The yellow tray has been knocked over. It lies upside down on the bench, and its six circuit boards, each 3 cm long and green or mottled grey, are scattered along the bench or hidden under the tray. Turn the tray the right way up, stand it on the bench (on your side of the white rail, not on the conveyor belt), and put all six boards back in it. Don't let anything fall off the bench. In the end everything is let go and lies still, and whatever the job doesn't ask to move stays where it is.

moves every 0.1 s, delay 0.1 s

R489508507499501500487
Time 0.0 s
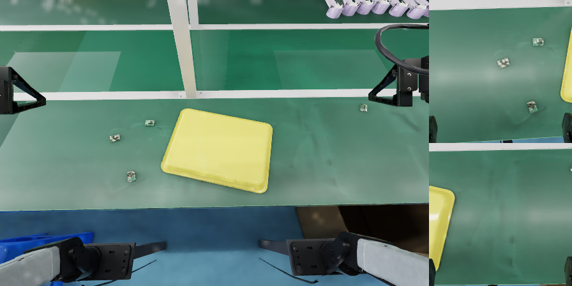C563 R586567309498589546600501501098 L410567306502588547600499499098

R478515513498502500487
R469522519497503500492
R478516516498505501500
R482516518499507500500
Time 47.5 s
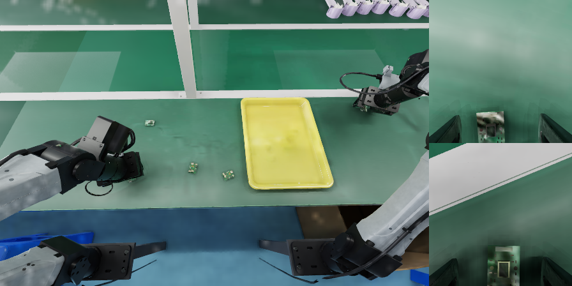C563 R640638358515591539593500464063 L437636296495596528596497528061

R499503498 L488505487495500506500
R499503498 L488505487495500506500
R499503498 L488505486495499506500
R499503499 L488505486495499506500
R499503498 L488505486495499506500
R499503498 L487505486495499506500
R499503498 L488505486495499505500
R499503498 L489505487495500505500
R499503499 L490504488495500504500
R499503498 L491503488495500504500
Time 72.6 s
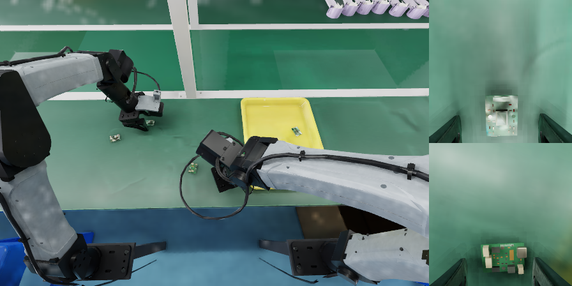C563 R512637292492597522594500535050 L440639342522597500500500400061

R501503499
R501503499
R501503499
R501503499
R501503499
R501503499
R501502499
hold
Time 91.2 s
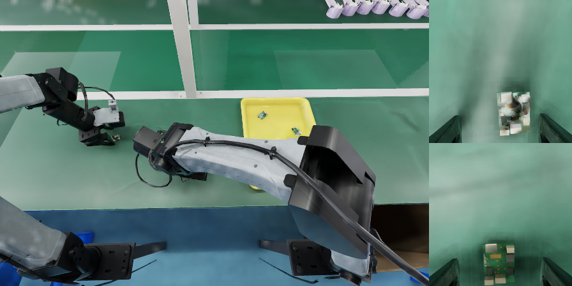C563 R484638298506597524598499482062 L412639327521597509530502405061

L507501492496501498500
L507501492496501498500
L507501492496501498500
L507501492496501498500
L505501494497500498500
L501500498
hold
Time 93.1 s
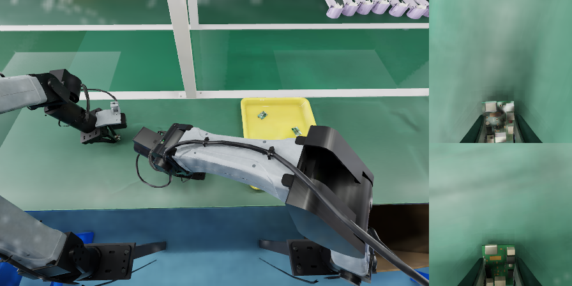C563 R484638298506597524598498482022 L415639325524597505529498404023

R498485501500500500480 L499478501501500501478
R498469501500500500480 L499455502501500500478
R502454504500500500480 L508437502502500500478
R506445506 L517425505506500499490
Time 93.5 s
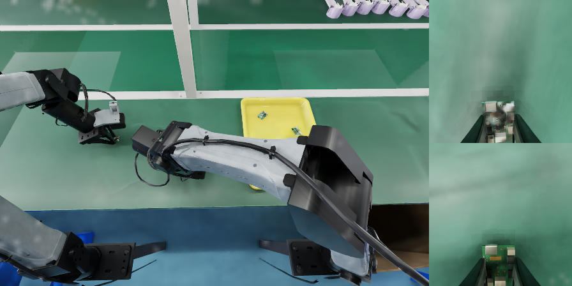C563 R484635298507597524598498482022 L415636323526597501529493404022

R518455509 L531441499507499499490
R526462512 L540461494506499498490
R530467516 L544478493505498498490
R522475511501498502490 L529488498504497499490
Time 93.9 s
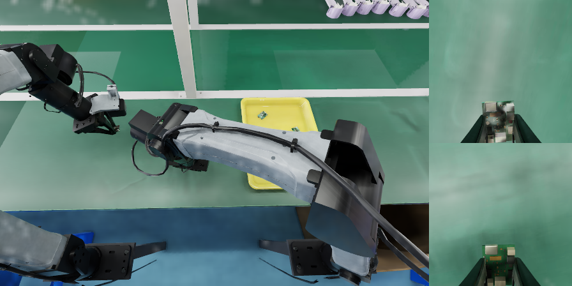C563 R489626302508597523598496480022 L427621321528596501526494404022

R521481510501497502490 L528489502506496500490
R521484510501496503490 L531487505508496499490
R524484513502496503490 L538487503509496499490
R515482513503497505490 L530486508511497499490
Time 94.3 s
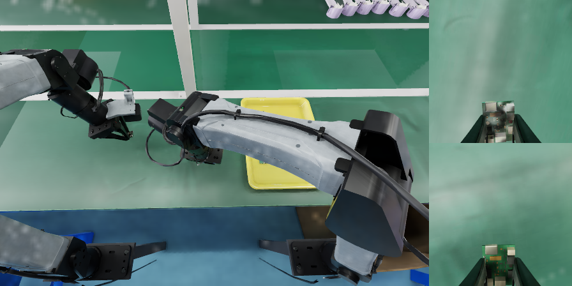C563 R498626304511597521598493480022 L438622317529596498526490404022

R513481516503497506490 L530485509511496498490
R514483516503496506490 L532486510511496498490
R520484516502496505490 L540486509511496498490
R514483513502497505490 L533486510511497498490
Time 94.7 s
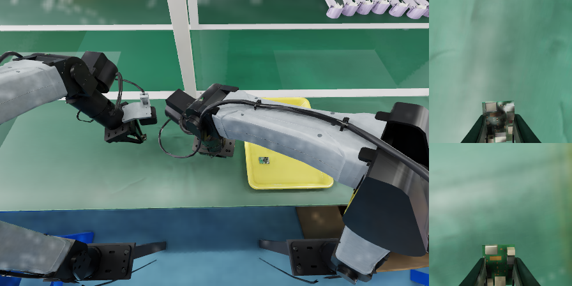C563 R506625309512597522598493480022 L449622315530595498526490404022

R513483514503497506490 L532486510512496497490
R513484514503496506490 L533485510512495497490
R519485515502496506490 L541485509512496496490
R512484513502496506490 L533484511512497496490
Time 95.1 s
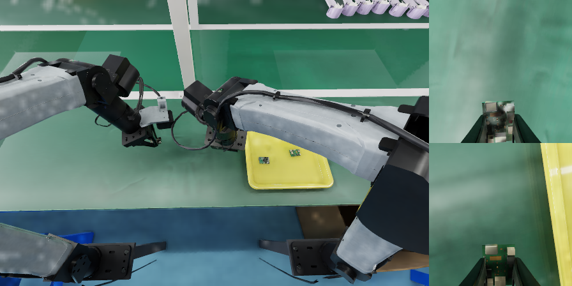C563 R513625313512597522598493480022 L460622312531595499526490404022

R513484514502497507490 L533485512512496496490
R513484513503496507490 L534485512511495496490
R517485514502496506490 L542485511511495496490
R510484512503496506490 L535485512511497496490
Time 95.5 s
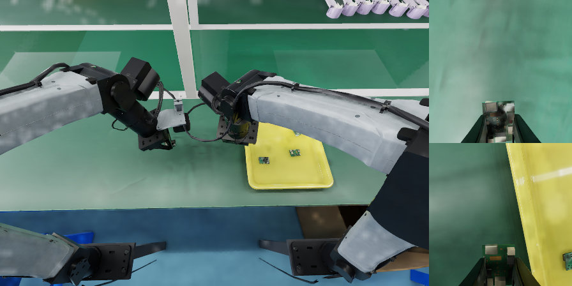C563 R520625317512597521598493479022 L471622309532595499526490404022

R511484514503496506490 L535486515512496496490
R513486514503496506490 L538486517512495496490
R518485516502496506490 L546486517512495495490
R512485513503496506490 L539486517512496495490
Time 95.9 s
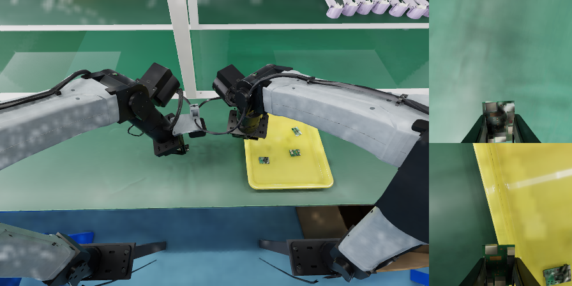C563 R527625322512597521597493479022 L481622306533594499526490404022

R512484514503496506490 L539486518512495495490
R513485513503495506490 L541485518512495495490
R516485516503495506490 L549485517512495494490
R512485513504496506490 L541485517512496494490
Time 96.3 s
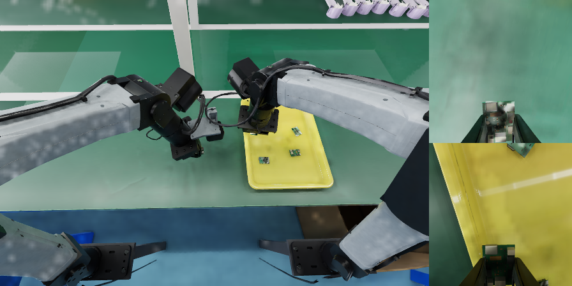C563 R534625325512597519598492479022 L491622304534594500526491404022

R513485514504496506490 L541485516511496494490
R513484515504495506490 L544484517511495493490
R516484518504495506490 L552483516512495493490
R511484515504496506490 L543484515511496493490
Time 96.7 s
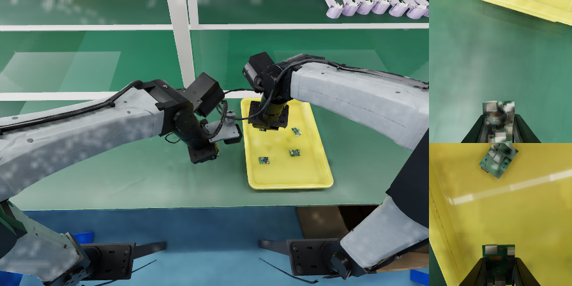C563 R542625329511598519598493479022 L502623303535594501526492404022

R512484516505496506490 L543483514511496493490
R512484518505496506490 L545483515511495492490
R515484521505495506490 L552483515511495492490
R510484518505496506490 L544483514511496492490
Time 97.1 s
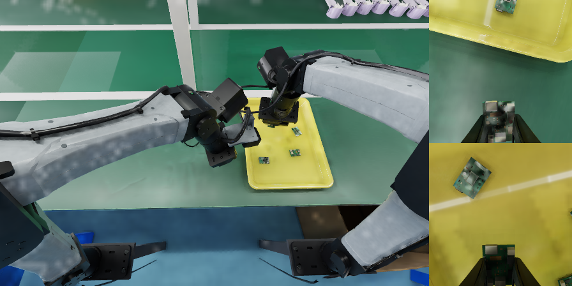C563 R549625332511598518598493479022 L513623301536593502526492404022

R511483520505496505490 L545483512511496492490
R511484523505495505490 L546482513510495492490
R515484526505495505490 L555481513511495491490
R510488521504496505490 L544483513510496492490
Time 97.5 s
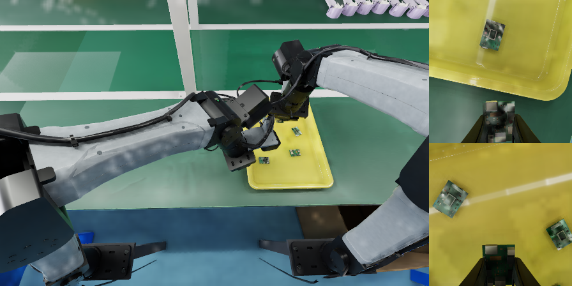C563 R556623337510598520598495479021 L525623300538592504527494404022

R512492519503496504490 L543484509509496492490
R512493519503495504490 L545483510509496492490
R516492523504495505490 L553481510509495491490
R511491520504496505490 L542482510509496492490
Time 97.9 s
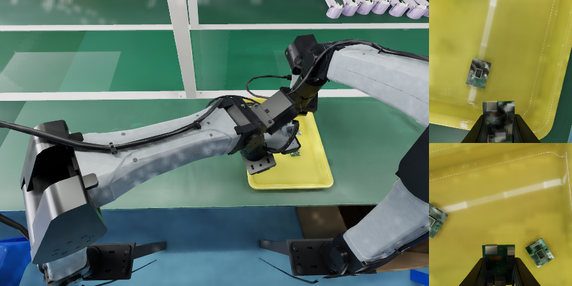C563 R562624340509598519598495479021 L536623299540592506526495404022

R511498520504496504490 L540491506508496492490
R508504520504495504490 L540497507508496492490
R507509521504495504490 L545500510509496491490
R504505520505496505490 L539496511509496491490
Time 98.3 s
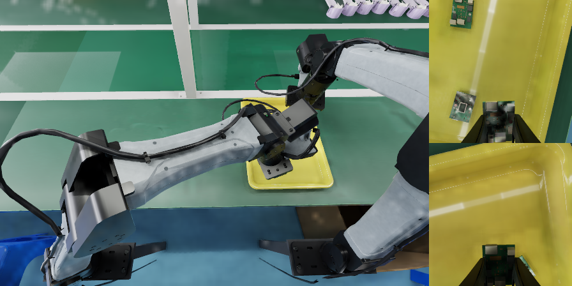C563 R568627343509598518598494480021 L545627296540591506526494404022

R501504517506497504490 L530497513509496491490
R496504515506497504490 L523495516509496490490
R494507512505496504490 L522496518510496489490
R494510509504497504490 L520500517509496490490
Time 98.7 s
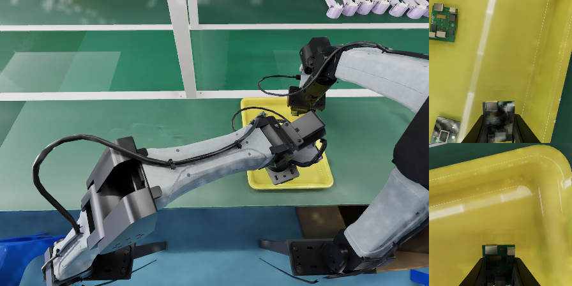C563 R571629346509598520598495479021 L549631295541591506526495404022

R494509508503497504490 L518501516509496491490
R494506508503497504490 L518498516509497491490
R494503509504497504490 L518496516509497491490
R495503508504497504490 L518496515508497491490
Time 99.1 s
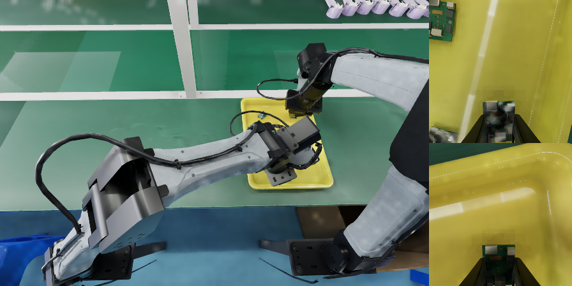C563 R570633346509598520598495480021 L549636295542591507527495404022

R495504507503497504490 L518496515508497491490
R495504507503497504490 L517497515508497492490
R495502507503497504490 L516494514508497492490
R495500506503497504490 L516491514508497492490
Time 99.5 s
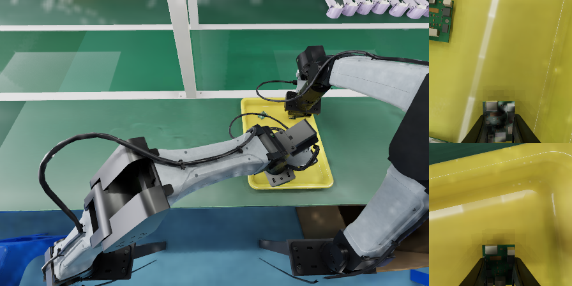C563 R570635346508598520598496480021 L550638295542590507527495404022

R495498507503498504490 L515489514508497492490
R495497507503498504490 L515489514508497492490
R495497506503498504490 L515489514508497492490
R495497506503498504490 L515489514508497492490
R495497506502498504490 L515489514508497492490
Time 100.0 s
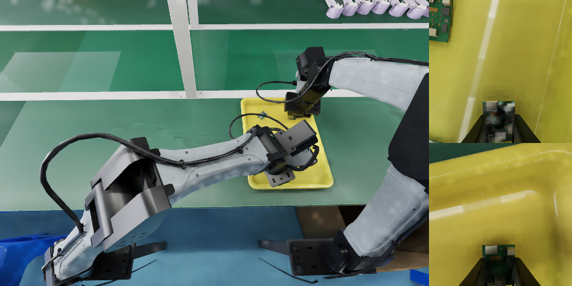C563 R570636346508597521598496481021 L550638295543590508527495404022

R495497506502498504490 L516489513507498492490
R495497506502498504490 L516489513507498492490
R495496506503498504490 L516489513507498492490
R495496506503498504490 L516489513507498492490
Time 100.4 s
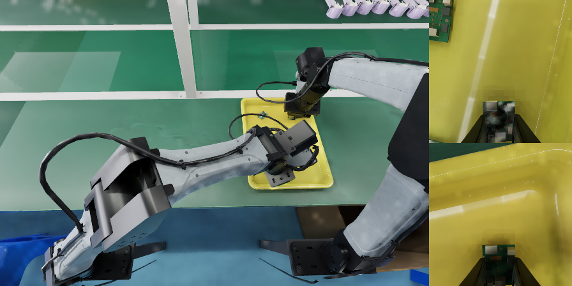C563 R570636346508598520598496481022 L550638295543590508528495404022

R495496506503498504490 L516489513507498492490
R495496506503498504490 L516489513507498492490
R500500500500500500490 L500500500500500500490
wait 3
R500500500500500500534 L500500501501500500533
R500500500500500500534 L500500501501500500533
R500500500500500500526 L501499501501500500526
L501499503
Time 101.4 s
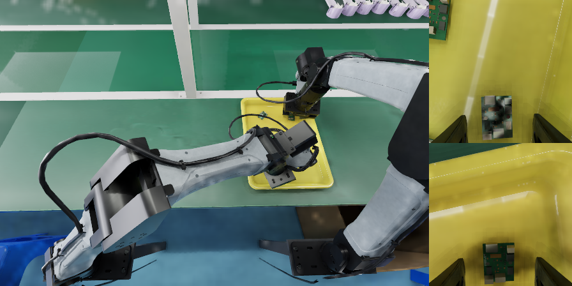C563 R570636346508598520598496481054 L549638295542590507527495404053

L501499503
L501499502
L502499502
R501480500 L501483502
R502459499 L501466502
R514446496 L495452503
R526437493 L491441505502500497500
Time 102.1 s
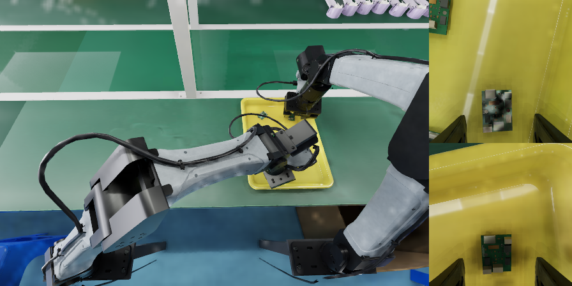C563 R571632346509598518598495480054 L548636294539592506528494404053

R537444487503500500500 L482443506503500496500
R540454483503498501500 L478441507503500494500
R533465485503497501500 L477445510504500493500
R530471486502496501500 L475453511504501493500
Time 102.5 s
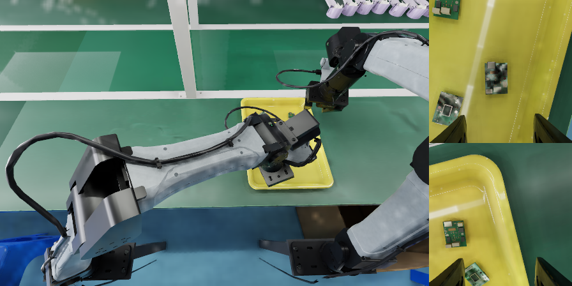C563 R586620342511598518597494476054 L541626294538592506529494405053

R529473484502495502500 L474460509504502494500
R527474485502495502500 L476464507503502494500
R530472485503495502500 L477461507504502494500
R529472485504495502500 L477459507504502493500
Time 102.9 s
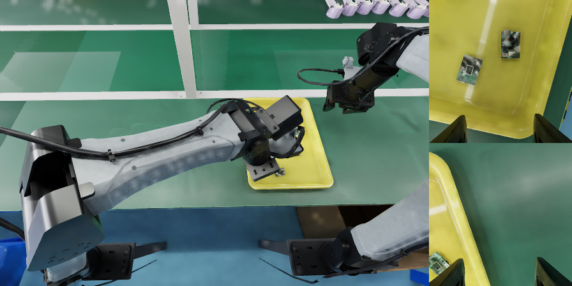C563 R597616337511598517597493476054 L531621295537593505530494405053

R526473487504495502500 L478460507504502493500
R516475492505495501500 L485465506504503493500
R512475495505495501500 L489468506504503493500
R509475498505495501500 L491472504504503494500
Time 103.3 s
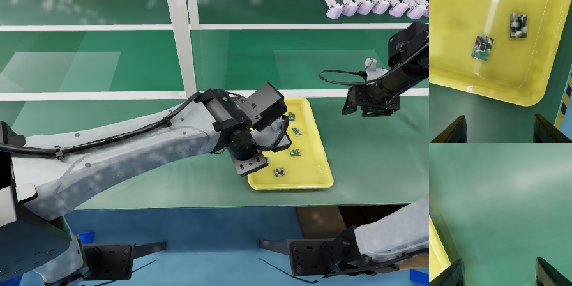C563 R607614333510598515597494477054 L524616297538592506530494405053

R510474499506496501500 L490473504504502494500
R511474499506497501500 L491471505504502494500
R509475500506497501500 L494471505504502493500
R505476501506497501500 L496472505504502493500
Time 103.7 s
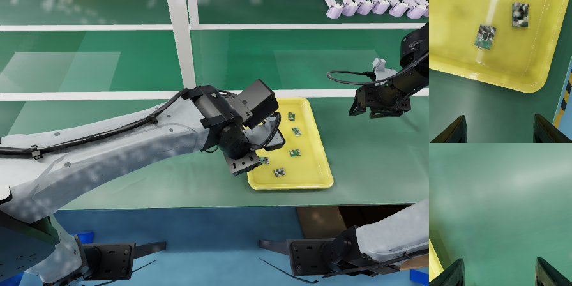C563 R610612331510598515597494478054 L520615297537593505530493405053

R503476502507497501500 L496474504504502493500
R504477502507497501500 L496474504504502494500
R505476502507497501500 L496474505504502494500
R504476502507498501500 L497474505504502493500
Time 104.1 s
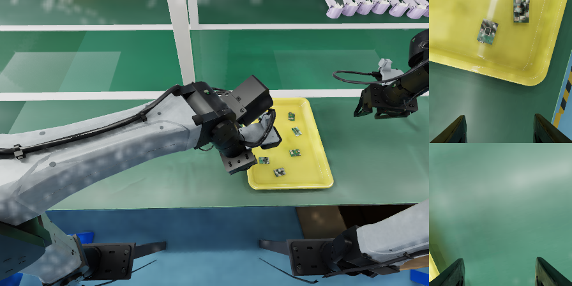C563 R613612330509599515598495479054 L518614297537593505529493405053

R500476504507498500500 L499475504504502493500
R497478505507497500500 L501476504504502493500
R496478505507497500500 L503476504505502493500
R496478506507498500500 L503477504505501494500
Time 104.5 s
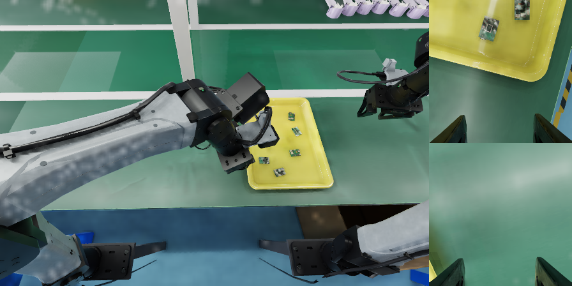C563 R614611329509599515598495479054 L517613297538593504529493405053

R496479506507498500500 L503477504505501494500
R496478506507498500500 L503477504505501494500
R497479505507498500500 L503477504505501494500
R497478505507498500500 L503477504505501493500
R497478506507498500500 L503477504505501493500
R496478506507498500500 L503479504504501494500
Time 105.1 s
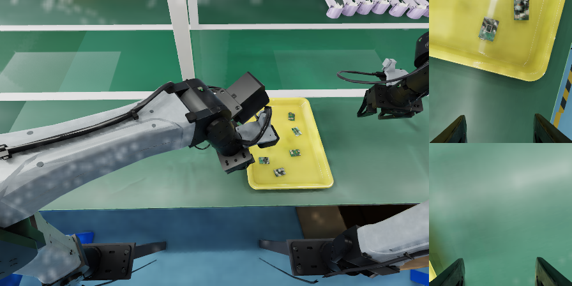C563 R614611329509599515598495479054 L517612297539592505529493404053

R496479506507498500500 L505484505504501495500
R496479506507498500500 L505486505503501495500
R497479506507498500500 L505487505503501495500
R497479506507498500500 L505486505503501495500
R497479506507498500500 L505486505503501496500
R496478506507498500500 L505487505503501496500
R496479506507498500500 L505486505503501495500
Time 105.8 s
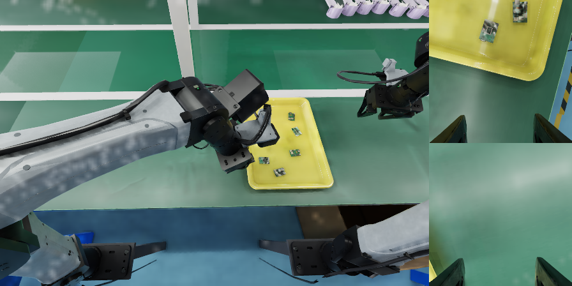C563 R614611329509598515598495479054 L517611297539592505529493404053

R497481505506498500500 L505486505503501495500
R497485504505499501500 L505486505503501495500
R497487504504499501500 L505486505503501495500
R497487504504499501500 L505487505503501495500
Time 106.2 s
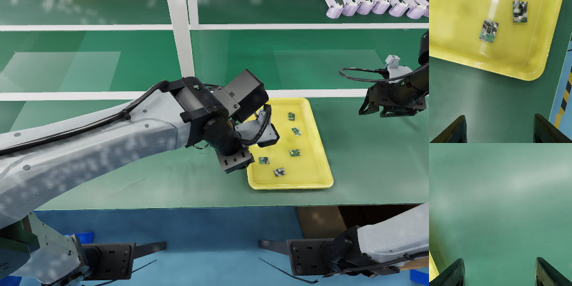C563 R614609330509598517598495479054 L517611297539592505529493404053

R497487504504499500500 L505487505503501496500
R497488504504499500500 L504487504503501496500
R498488504504499500500 L504488503503501496500
R498489503504499500500 L504488503503500496500
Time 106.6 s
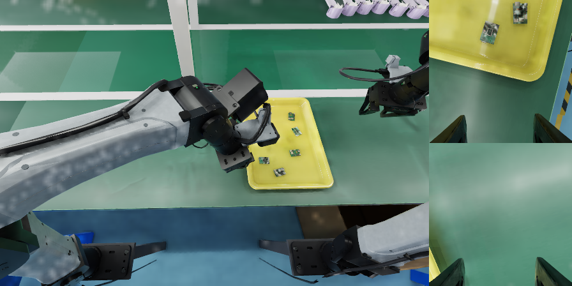C563 R614609330508598517598495480054 L517611297540592506528494404053

R498489503504499500500 L504489503502500496500
R497489503504499500500 L504490503502500497500
R498489503504499500500 L503491503502500497500
R498489503504499500500 L503491503502500497500
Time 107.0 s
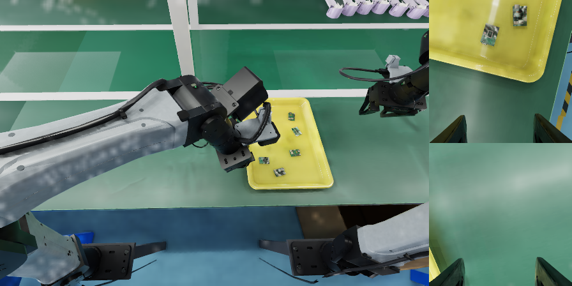C563 R614609330508598517598495480054 L517610297541591506528494404053

R498489503504499500500 L503492503502500497500
R497489503504499500500 L503491503502500497500
R497489503504499500500 L503491503502500497500
R498489503504499500500 L503492503502500498500
R498491503503499501500 L503492503502500498500
R498492503503499501500 L503492503502500498500
R498492503503499501500 L503491503502500497500
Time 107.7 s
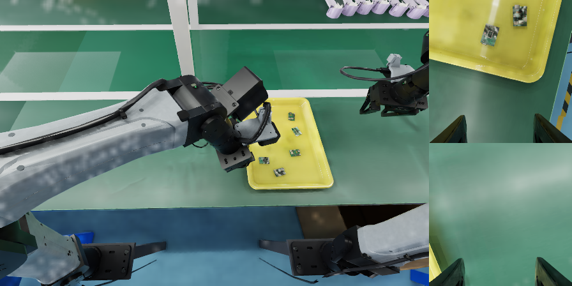C563 R614608330508598518598495480054 L517610297541591506528494404053

R498492503503499500500 L503491503502500497500
R498492503503499500500 L503492503
R499492503 L503492503
R499492503 L503492503
R499492503 L503492503
R498492503 L503492502
R499492503 L502492502
R499492503 L502493502
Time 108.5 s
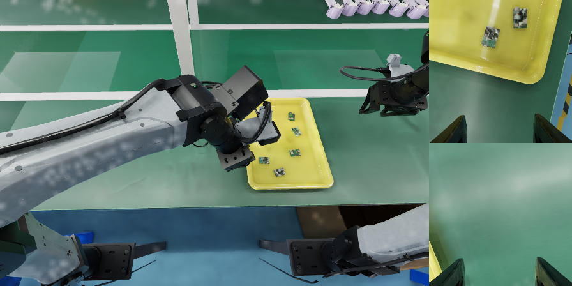C563 R614608330508598518598496480054 L517609297542591507528495404053

R499492503 L502494502
R498492503 L502495502
R499492503 L502495502
R499493503 L502495502
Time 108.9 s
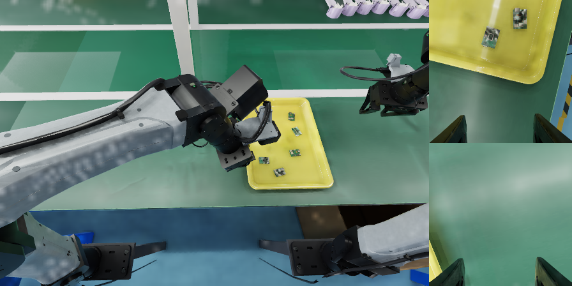C563 R614608330508598518598496480054 L517609297542591507528495404053

R499493503 L502495502
R499493503 L502495502
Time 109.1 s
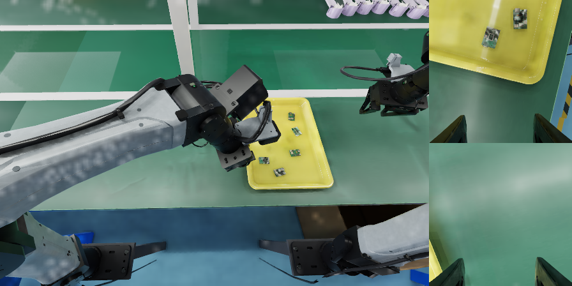C563 R614608330508598518598496480054 L517609297542591507528495404053

done
